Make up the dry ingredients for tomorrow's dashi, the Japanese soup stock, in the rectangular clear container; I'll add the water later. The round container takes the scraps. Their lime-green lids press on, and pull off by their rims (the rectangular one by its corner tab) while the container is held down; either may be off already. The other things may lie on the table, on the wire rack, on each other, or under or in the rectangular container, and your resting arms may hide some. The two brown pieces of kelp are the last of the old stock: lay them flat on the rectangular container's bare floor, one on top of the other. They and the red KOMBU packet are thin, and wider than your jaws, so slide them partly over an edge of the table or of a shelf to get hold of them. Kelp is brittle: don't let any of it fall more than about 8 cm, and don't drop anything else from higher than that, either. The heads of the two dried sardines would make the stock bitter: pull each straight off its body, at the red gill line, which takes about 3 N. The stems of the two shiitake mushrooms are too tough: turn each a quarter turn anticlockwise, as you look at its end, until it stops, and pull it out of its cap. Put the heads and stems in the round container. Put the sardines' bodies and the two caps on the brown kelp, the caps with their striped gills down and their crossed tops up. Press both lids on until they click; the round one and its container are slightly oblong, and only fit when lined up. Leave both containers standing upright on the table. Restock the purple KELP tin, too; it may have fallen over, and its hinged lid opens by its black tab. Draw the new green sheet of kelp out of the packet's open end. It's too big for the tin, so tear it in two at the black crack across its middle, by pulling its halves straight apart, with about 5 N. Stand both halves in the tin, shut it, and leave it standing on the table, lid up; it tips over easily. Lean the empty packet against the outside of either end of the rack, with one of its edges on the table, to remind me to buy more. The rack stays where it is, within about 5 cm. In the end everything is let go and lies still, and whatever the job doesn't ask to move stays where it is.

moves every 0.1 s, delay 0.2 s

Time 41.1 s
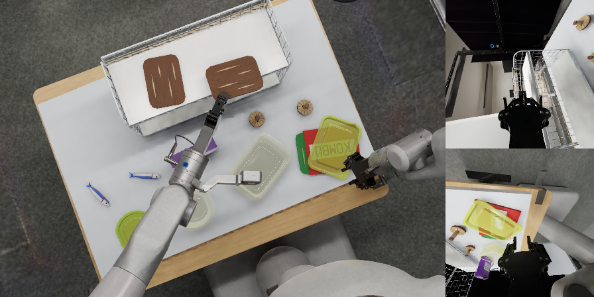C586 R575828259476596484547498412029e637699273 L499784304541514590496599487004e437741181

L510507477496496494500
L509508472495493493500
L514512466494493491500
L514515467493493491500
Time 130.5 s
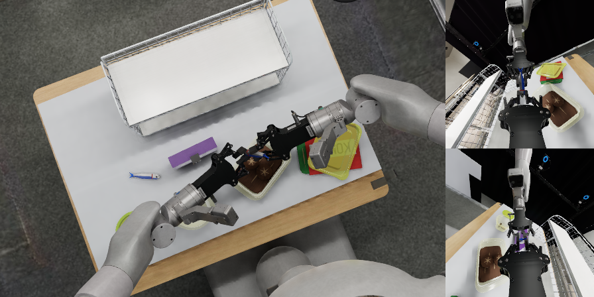C586 R513798270412524459453445569013e626732268 L511804273575516564547556432013e434736186

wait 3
R500497500 L499502501
R502495499 L497504501
R503495499 L497505501
R503495499 L496505501
R503495500 L497504502
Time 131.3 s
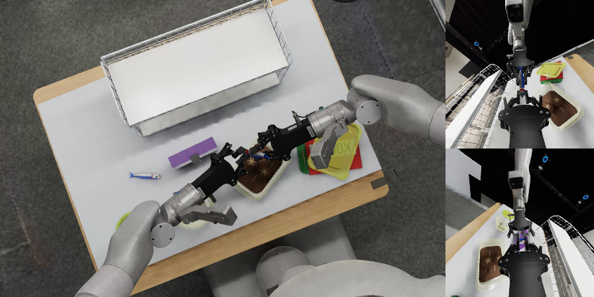C586 R514797269412524460453445570013e627731268 L510805274575516564547556432013e434736187

R503496500 L497504502
R502498501 L499502501
hold
hold
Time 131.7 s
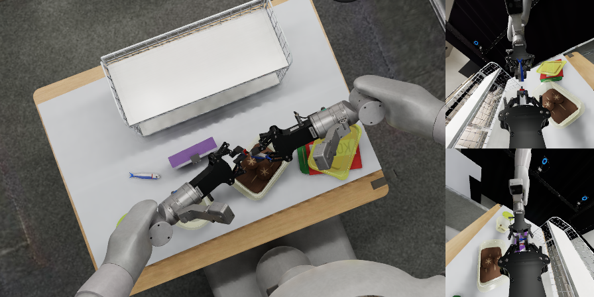C586 R514796269412523460454445570013e628730268 L509807274575516564547556431013e435737187

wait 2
R501505498508497498490 L495502494498503507490
R501509496516495497490 L490504488497507513490
R499507496518494498490 L485503487496508516490
R500507496518494497490 L486503488496508517490
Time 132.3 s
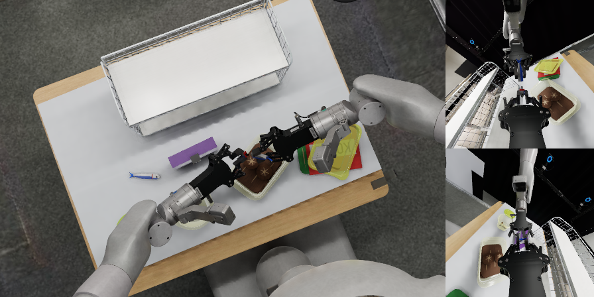C586 R515798268413529459450440563013e629730268 L508808272576522561541557429013e433735187

R499507496518494497490 L486502488497509517490
R499506495518494498490 L486502488496509516490
R499507495518494498490 L486502488496508516490
R500507495518494497490 L486502488496508517490
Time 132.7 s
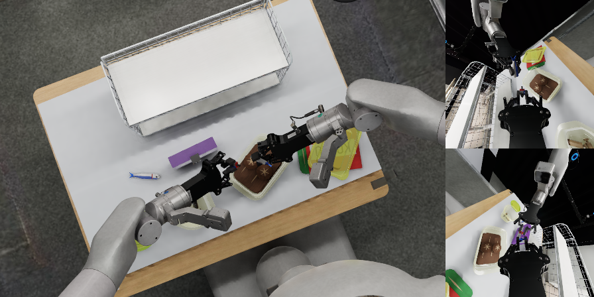C586 R515802267419544461442429540013e630728268 L503810266575544549517559421013e428725185

R500507495518494497490 L487503487496508516490
R500507494518494498490e505501496 L487502488497508516490e495489495
R500508494518494497490e504503496 L486503487496508516490e496491495
R500509492517494497490 L487501489496508516490
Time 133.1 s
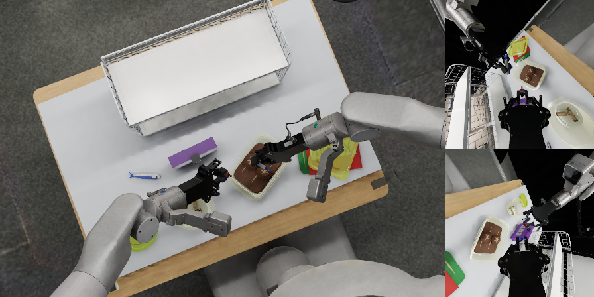C586 R515805265423556468437424517013e632726268 L499812261569562538496556417013e425719184

R500509492517494497490 L487501490497509516490
R501510491517494497490 L487502488497509516490
R501509491517494497490 L486503487496508517490
R501509491517494497490 L487502488496508516490
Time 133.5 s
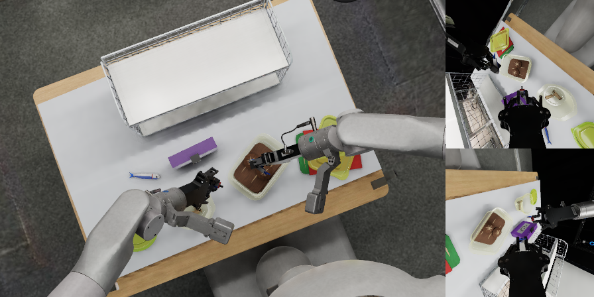C586 R515809264429568480433426487013e632727267 L492814255554581524470545416013e424715184

R500509491517493497490 L489502488496509516490
R499509489517493497490 L488503488496509516490
R498509490517494497490 L489502488496509516490
R498509489517493497490 L488502488496508516490
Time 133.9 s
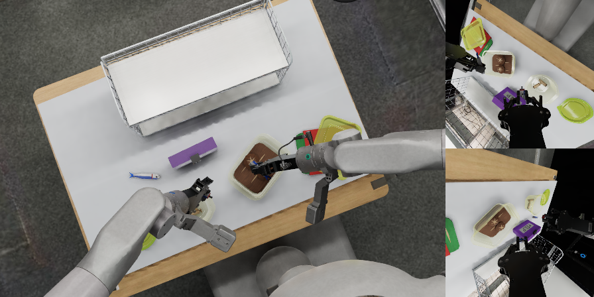C586 R516813263434575494432437462013e632728267 L486816249534593513450529418013e424713187

R499509489517493497490 L490502489496508515490e504504510
R499509489517494497490 L490503489496508514490e504505510
R499510488516494497490 L495505491497506510490
R498510488516493497490 L495506493498504508490
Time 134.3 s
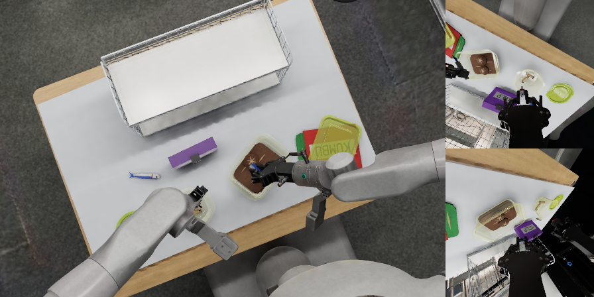C586 R516816262438578510434454441013e629730267 L481818244512599503436511424013e425713192

R498509490513494498490e492514495 L495517495499503506490
R498509490510495498490e493513494 L497528496499503505490
R497519494508497498490 L498530496499501503490
R493525495507497499490 L500526498
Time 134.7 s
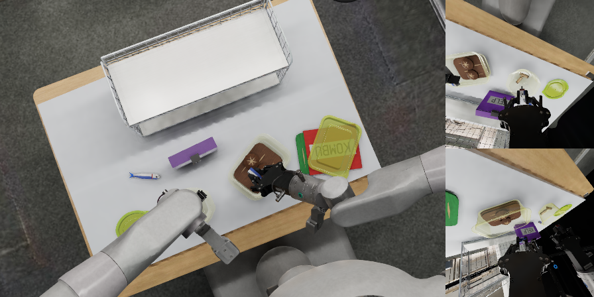C586 R515819259439576522438471427013e625735266 L479823241502600501431502428013e427715196

R492531498503498499490 L499520499
R491533499 L500515499
R492526500 L499508499500500500514
R494518498 L499502499500500500513
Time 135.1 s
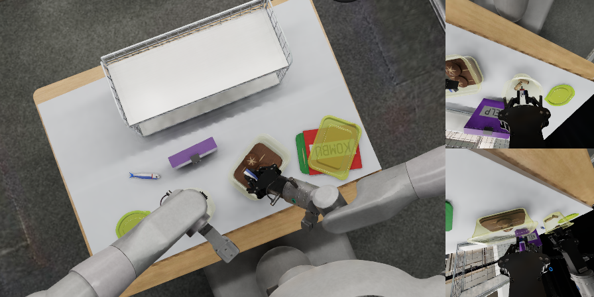C586 R513828259439575527439478423013e620740265 L478832241500600500430500428013e430720199

R497509497500500500514 L499500500500500500511
R499503497500500500507
R500501496500500500505
R500501497
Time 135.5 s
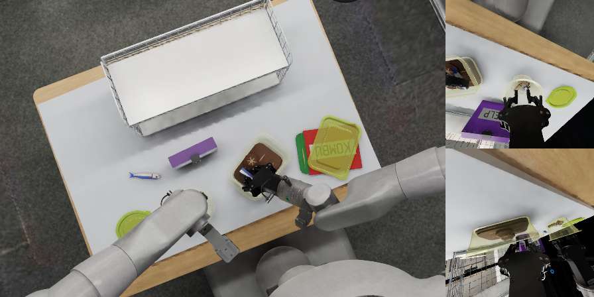C586 R511835260440575527439478424018e616743263 L479834240501600500430500428025e430721199

R499501496
R499501497
R499501497 L499493500
R500501497 L500485500
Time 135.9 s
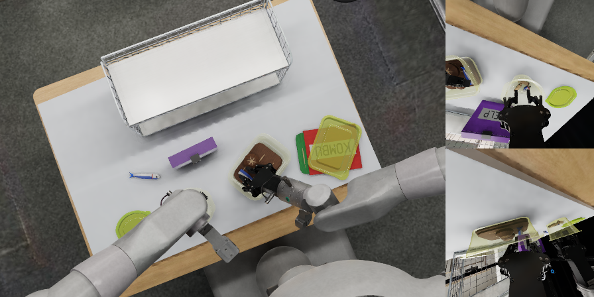C586 R511835260440575527439478424021e616743263 L479834240500600500430500428025e430720199

R502494496 L500475501
R504487495 L500470502
R507478496 L500466502
R509473496 L500464502
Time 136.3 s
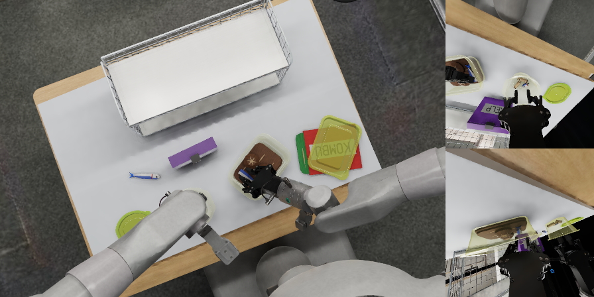C586 R511834259440575527439478424021e617743264 L478827240500600499430500429025e428717198

R508477497 L500478503
R505485499 L500493503
R504489500
R503491499
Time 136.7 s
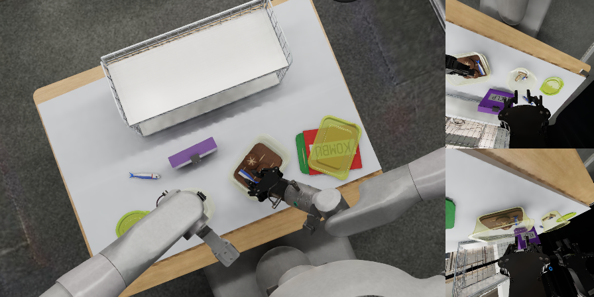C586 R514825258440575527439478424021e622739265 L478817241500600500430500428025e426712195

R502493499
R502494499
R502494500 Le500493506
R502495500 Le500492507
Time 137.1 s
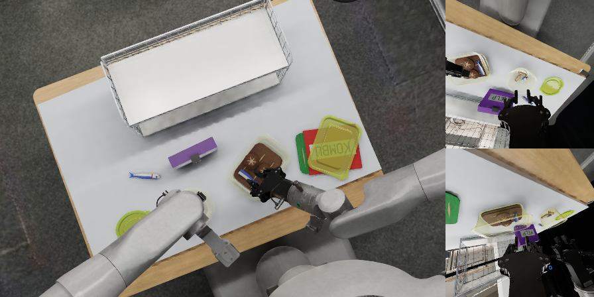C586 R515821257440575527439478424021e623737265 L478816240500600500430500428025e426712195

R502495499
R501497499
hold
hold
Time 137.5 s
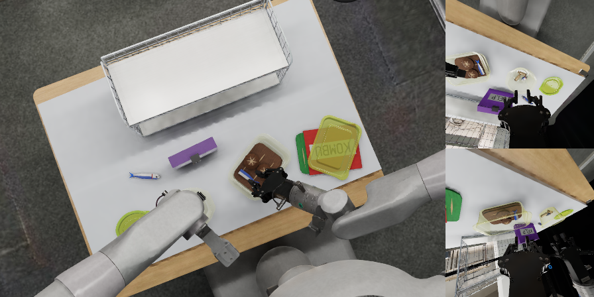C586 R516819257440575527439478424021e624736265 L478816240500600500430500428025e426710197

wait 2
L494492504498494497509
L487485508497487494509
L474489516498484494506
L470498517497484494500
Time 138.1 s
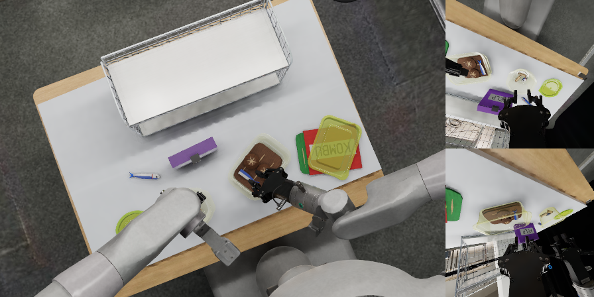C586 R516819257440575527439478424021e625736265 L479815240503600498432500426028e426710196

L469507519498485494500
L469513519498487495500
L472514514498490496500
L474514515498490496500
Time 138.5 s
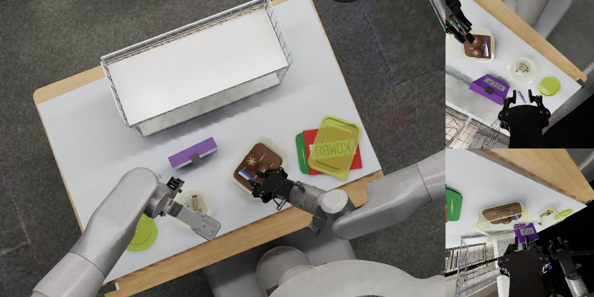C586 R516819257440575527439478424021e625736265 L469814247514599496451503413033e424708192

L473516515497489495500
L474515515498490496500
L477518513498489496500
L480520512498489495500
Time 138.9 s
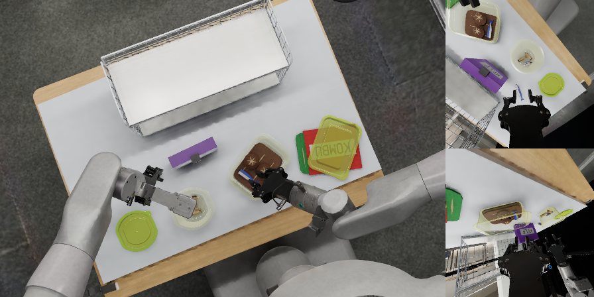C586 R516819257440575527439478424021e625736265 L456820254522597495467503406033e425712194

L483519509498491496500
L489512505498494498500
L493511503499495498500
L494512503499495498500
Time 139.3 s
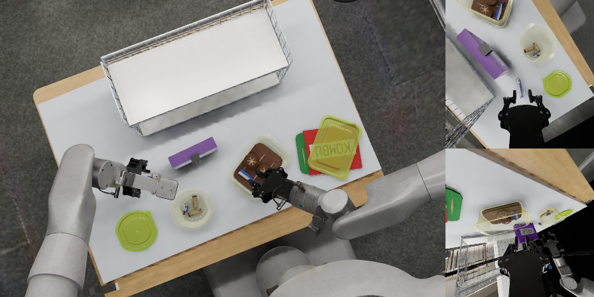C586 R516819257440575527439478424021e625736265 L449827258529596496480502402033e428716198

L495512502499496498500
L497510502499497498500
L496508501499497499500
L497507501499497499500
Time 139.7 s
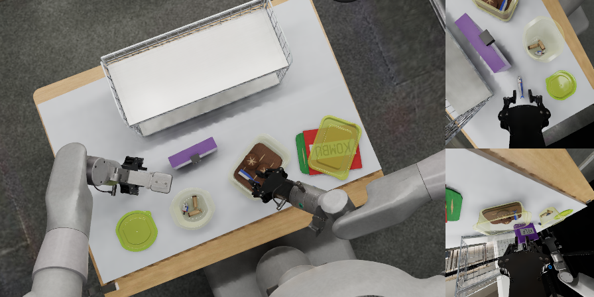C586 R516819257440575527439478424021e625736265 L447831260532595497486501401033e430720201

L497506501499497499500
L498506501499498499500
L498506501500498498500
L498505500
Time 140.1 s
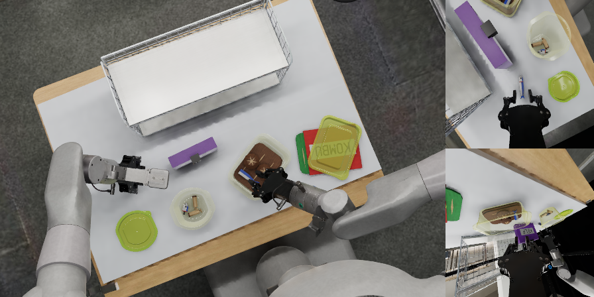C586 R516819257440575527439478424021e625736265 L445834261533594497491500400033e432722202

L498503499
hold
hold
hold
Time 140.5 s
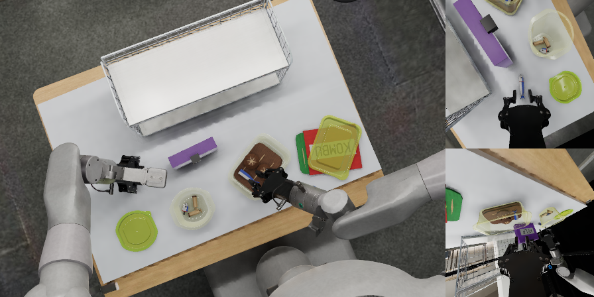C586 R516819257440575527439478424021e625736265 L445835261534594498492500400033e433724203

L504511500499498500500
L507522500499496500500
L508522499
L506516498
L503508499500499500492
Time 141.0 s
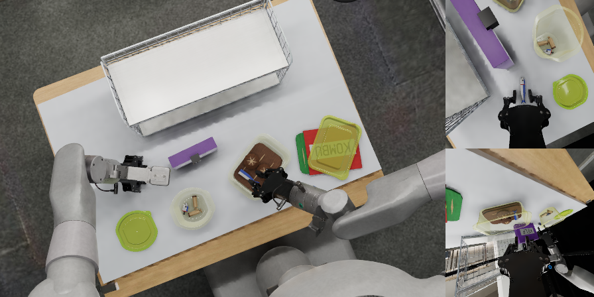C586 R516819257440575527439478424021e625736265 L447841261535594498495500400033e435726204

L501503499500500500492
L498501499500500500484
L499500500500500500484
L500500500500500501486
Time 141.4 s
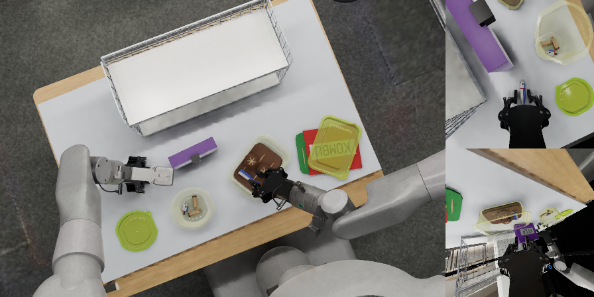C586 R516819257440575527439478424021e625736265 L448844261535594498496500400025e437729205

L500500500500500501489
L499500499500500500491
L497500499500500500495
L497500499500500500495
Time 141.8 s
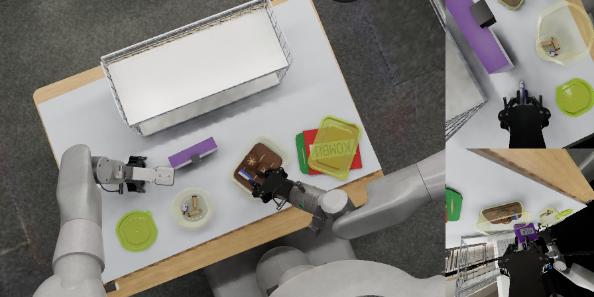C586 R516819257440575527439478424021e625736265 L449844261535594499496500400014e437729205

L499486499500500500495
L499473499
L497465501
L498465501
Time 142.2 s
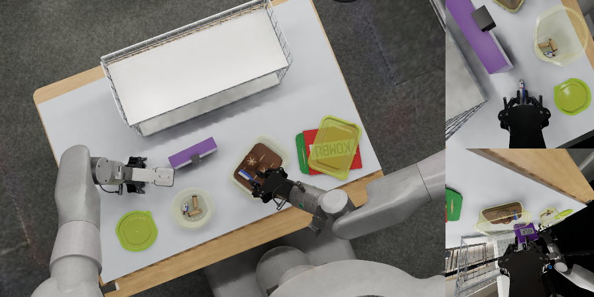C586 R516819257440575527439478424021e625736265 L448840261535594498496500400013e435727204

L498479501
L498493501
hold
hold
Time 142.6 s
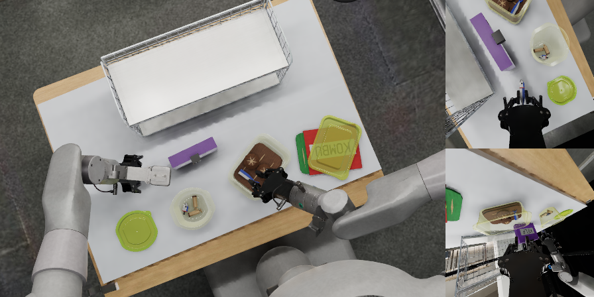C586 R516819257440575527439478424021e625736265 L448830261535594499496501400013e430720200

hold
R501493501495500502516 L490488494499501498490
R501486503490501503516 L482477490499503496490
R502483508489503504510 L475473490500503495490
R501489506494502503500 L484484495500502497490
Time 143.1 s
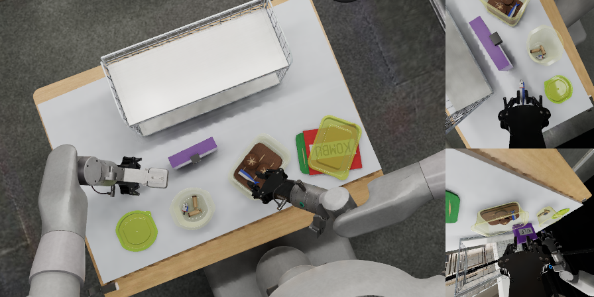C586 R516817256438576522439473425030e626735266 L446827259537593497494499400013e429719199

R502489506493502503500 L499481498499502496490
R502485504488502504500 L512471498499505492490
R502484508490502504500 L510471501500505493490
R502487509491502504500 L518480504500503495490
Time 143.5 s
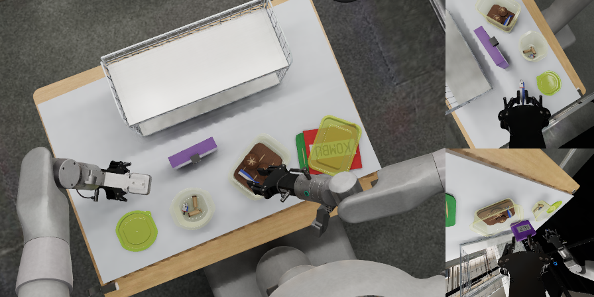C586 R516812257435575513439459432035e631730266 L443818256544590494489498401013e427716196

R502488508490502504500 L528484507500503495490
R504488511490503504500 L533485507499504495490e501491510
R503493509494502502500 L521490506500502497490e501490510
R503495509494502502500 L519491505500503498490
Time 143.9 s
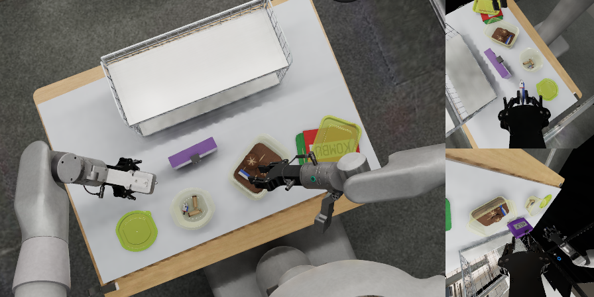C586 R516806259431572502441445441035e635726266 L452809257551585491484498401013e427713197

R502492508490502504500 L526489505499503497490
R504491512490503504500 L534486508499504496490
R504495510494502502500 L522491506500502497490
R503495509494502502500 L522492506500502497490
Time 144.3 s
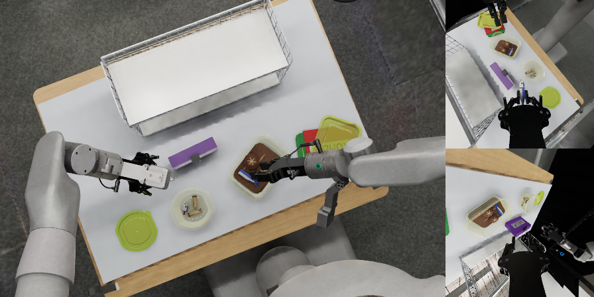C586 R517802261427568495442435451035e638723265 L462805259555583488481498402013e427711200

R503492509490502503500 L528491507499502496490e505493514
R504491512489502504500 L535489509499504495490e507492519
R503495510494502502500 L519494505500503498490
R503496509494502502500 L521498506500502498490
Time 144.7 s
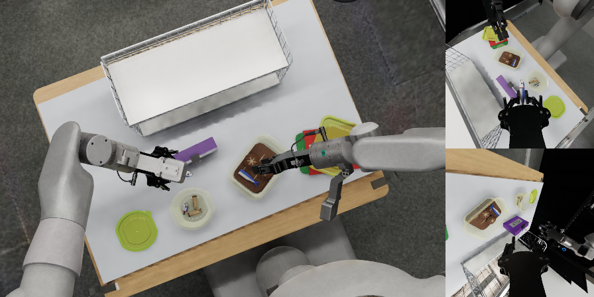C586 R517800263425565489444428460035e639721265 L472802262559580486479498402013e428710203

R502492507490502504500 L529500509499502497490
R503492512489503504500 L537500511500503496490
R503496509494502502500 L522500506500502498490
R503498508494502502500 L522502507499502498490e510498516
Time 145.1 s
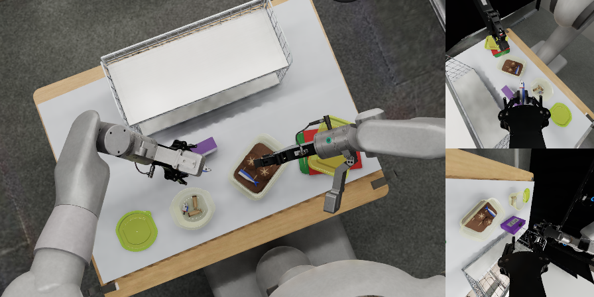C586 R518796266421558481448419473035e640720265 L484800265562577483474499403014e432710210

R502497506490502503500 L529505510499502497490e516501521
R503499509489502503500 L534506511500503497490
R501500505494501502500 L520504507
R500503504495502502500e499507497 L519504506500501498490
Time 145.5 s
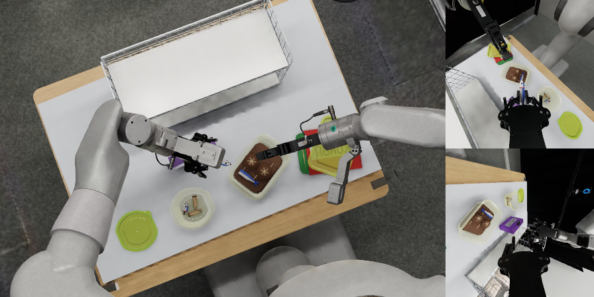C586 R519794269418552476450414485035e640720264 L495801269564574480472499404014e437711216

R500503502493502503500e498509497 L520505508500501498490
R502506501492502502500 L522505507500502497490
R501505501494501502500 L517503505
R500503501496501502500 L514503504e510498511
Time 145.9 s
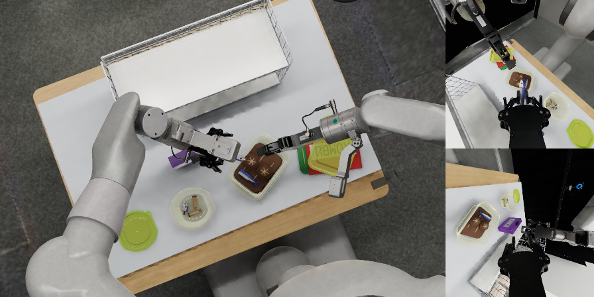C586 R519794271415547474453412494035e639722264 L503802272566572479470500405014e442714221

R500503501496501501500 L511502504500501499490e510496511
R500503500497500501500 L507502503
R500502500 L504502502
R501504500496501501500 L502501501
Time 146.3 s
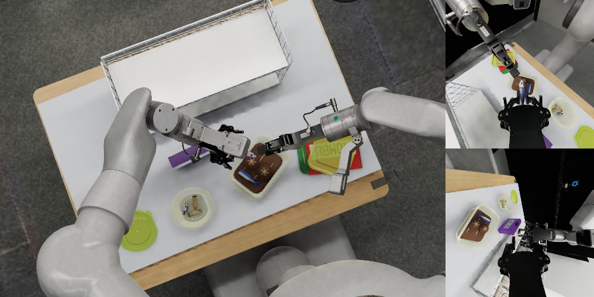C586 R519795272414543472455410500035e638723264 L508803273567571478469500405014e445714225

R501506501492501502500
R501508501491501503500
R501508501492502503500 Le503495505
R501508500493502501500 Le504494505
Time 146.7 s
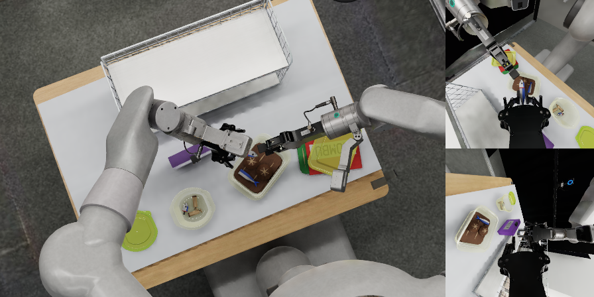C586 R519796272413538470458409507035e637725265 L509803274567571478468500405014e446714225

R501506499497500500500
R500503499
R500502499
hold
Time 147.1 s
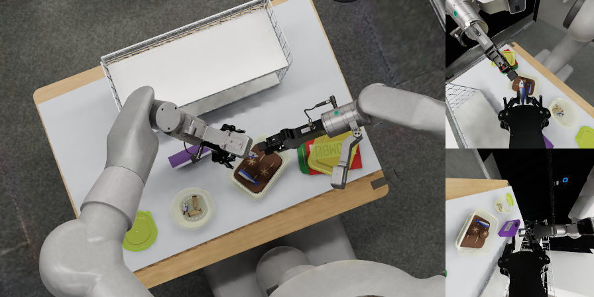C586 R519797273411534469460409514035e635727265 L509804273567571478468500405014e447713226

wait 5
R495503496
R490504494
R489504494
R491503496
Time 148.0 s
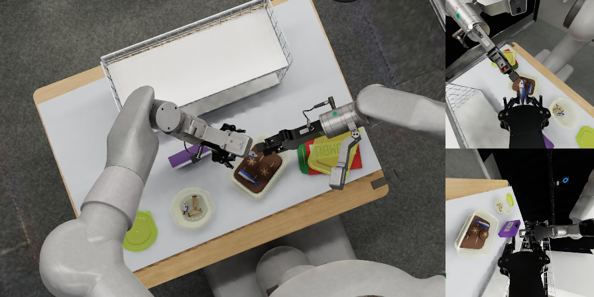C586 R518798272412534468460409514035e634728265 L509804274567571478468500405014e447712226

R494503497
R495502498
R494503498
R493503498
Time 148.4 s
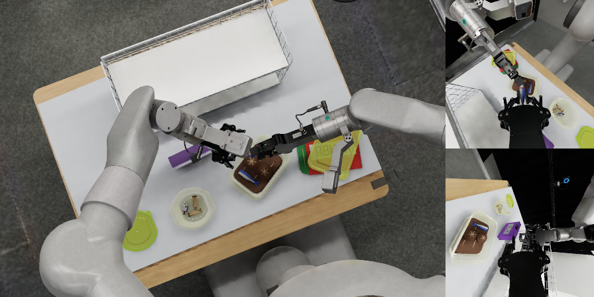C586 R515799270412534468460409513035e632730265 L509804274567571478468500405014e447712226

R494503497
R495502499
R498501500499501500464
R499500500499501500464
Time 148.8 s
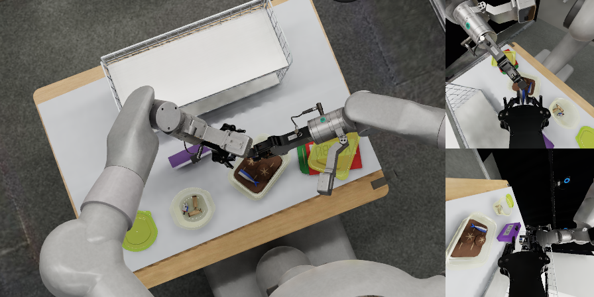C586 R513800269412534468460409514035e631731266 L509804274567571478468500405014e447712226

R500501500500501500477
R499498501500500501493
R499498501500500500492
R499499502500500500492
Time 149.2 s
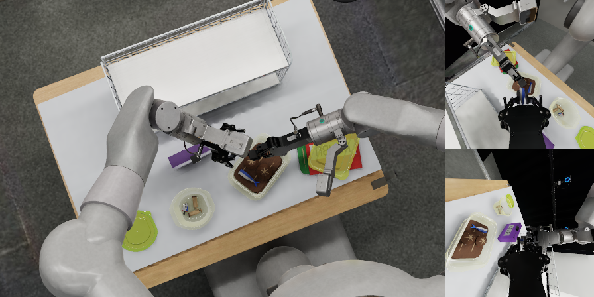C586 R512801269412534468460410514009e631731265 L509804274567571478468500405014e447712226

R499498502
R499498502
R499498502
R499498502
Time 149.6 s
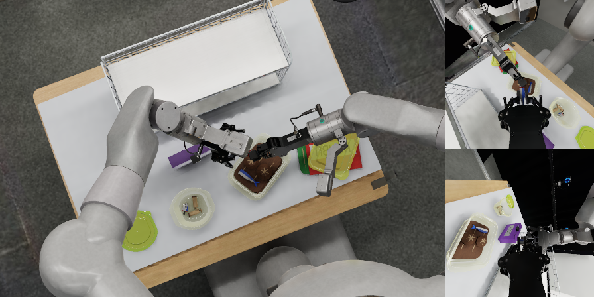C586 R513801268412534468460410515008e630731265 L509804274567571478468500405014e447712226

R498496502
R498496502
R498496502
R498496502
R498496502
R498496502
R498497502
R498497502
R498498501
R498497501
R500496500 L498501500
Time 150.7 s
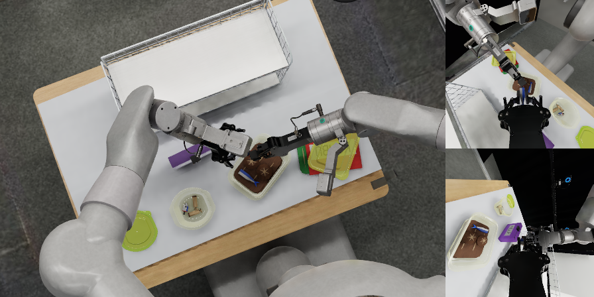C586 R513802269412535468459410514008e631731265 L509804274567571478468500405014e447712226

R503496499 L497502501
R505499499 L497502502
R505499499 L495502502
R507501499 L494502503
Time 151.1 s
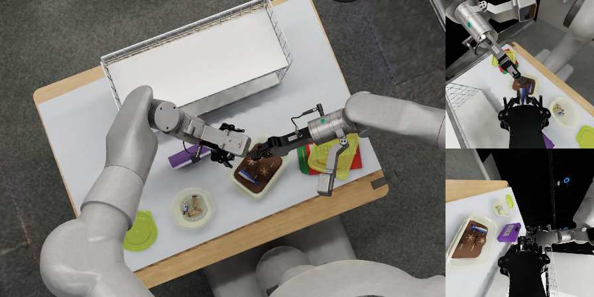C586 R513800269412534468460409515008e631731265 L509804274567571478468500405014e447713226

R507502499 L495501503
R505503499 L498500502
R503504499 Le503496504
R503504499 Le502495504
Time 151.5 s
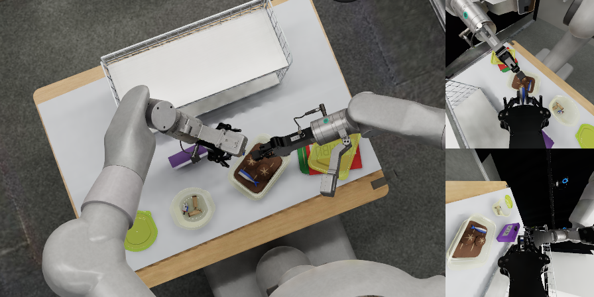C586 R514798269411533468461409515008e632730265 L507805274567571478468500405014e448714227

R503504499 L498499502
R503504499 L499498502
R503504499 L499498502
R503504499 L499499502
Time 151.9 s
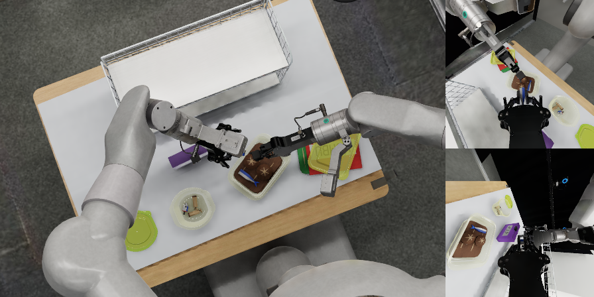C586 R514798268411533468461409515008e633730265 L507805274567571477468500405014e448713227

R503504499 L498499502
R502503499 L498499502
R501502499 L499499502
R501502499 L499499502
